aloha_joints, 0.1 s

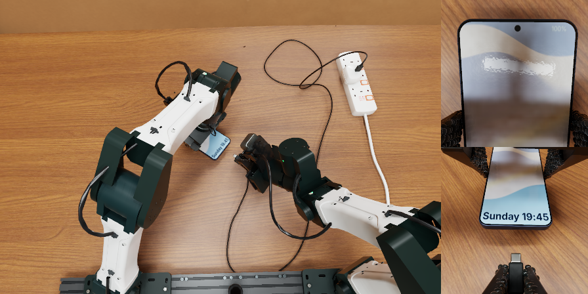R joints 28 90 26 29 -22 -13, 297 -25 72, 49 67 -55, 80 -60 -3, 10. L joints -29 127 99 -65 -14 -81, 383 89 54, 8 23 -97, 79 -60 -7, 76. Camera 66 33 789, 35 0 -94, -2 -100 0
[-0.503, 2.220, 1.732, -1.128, -0.239, -1.416, 0.77, 0.493, 1.577, 0.452, 0.506, -0.385, -0.219, 0.10]

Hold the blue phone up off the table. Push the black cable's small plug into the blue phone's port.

[-0.530, 2.142, 1.736, -1.152, -0.268, -1.470, 0.35, 0.481, 1.569, 0.478, 0.510, -0.379, -0.230, 0.00]
